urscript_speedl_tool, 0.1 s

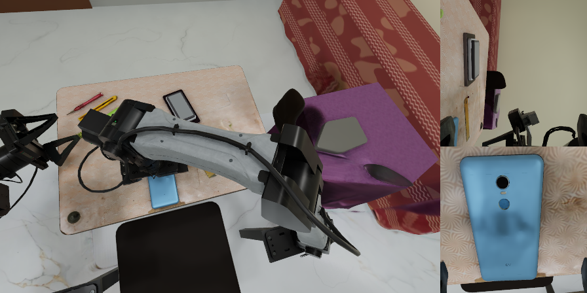R -89 538 141, 4 100 1, 97 -4 24, 98. L -306 479 215, 74 4 67, -2 -100 8, 91. Camera 614, 12 92 37, 99 -12 0

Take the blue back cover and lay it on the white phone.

speedl(in_tool([0.003, -0.026, -0.044, 0.11, 0.24, -0.05]), a=5) # right
rq_move(0) # right
speedl(in_tool([0.000, 0.000, 0.000, 0.00, 0.00, 0.00]), a=5) # left
rq_move(17) # left
